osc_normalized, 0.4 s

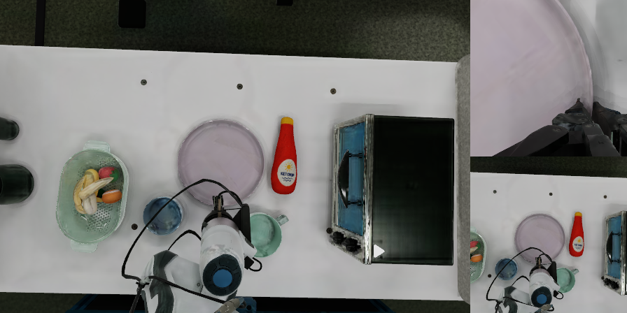R 391 48 24, 18 2 -98, -98 -9 -18, 6. Camera 504 28 935, 4 -2 -100, 2 -100 3

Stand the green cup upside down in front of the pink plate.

[-0.005, -0.002, 0.005, -0.003, 0.010, -0.013, -0.07]
